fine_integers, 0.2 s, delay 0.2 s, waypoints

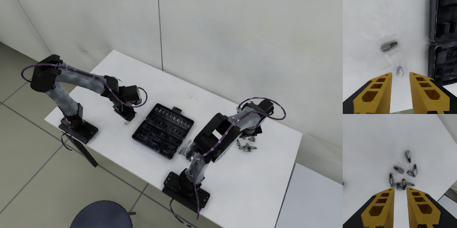R 346 -428 83, 20 -6 -98, 58 -80 17, 19. L 159 117 47, 9 -9 -99, -17 -98 7, 29. Camera -239 -376 1035, 45 27 -85, 51 -86 0
34591,-42785,8338,28558,9405,2647,1887,15890,11682,4682,30485,-2534,1495,2859

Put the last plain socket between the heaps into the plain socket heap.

34653,-42829,8330,28487,9468,2666,1915,15618,11175,4761,30229,-2532,1396,2886
